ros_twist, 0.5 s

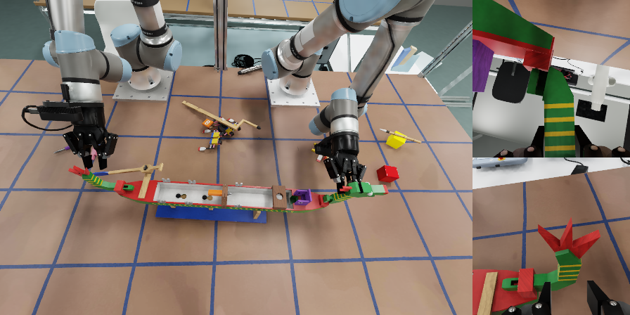R 552 -339 190, 70 0 -71, -7 -100 -7, 37. L 625 370 188, 96 -13 -23, 8 97 -23, 29. Camera 816 17 706, -50 7 -86, 2 100 6

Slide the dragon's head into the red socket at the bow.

right_twist: {linear: {x: 0.000, y: 0.000, z: 0.000}, angular: {x: 0.00, y: 0.00, z: 0.00}}
right_gripper: {position: 0.037}
left_twist: {linear: {x: 0.000, y: 0.000, z: -0.005}, angular: {x: 0.02, y: 0.00, z: 0.00}}
left_gripper: {position: 0.000}
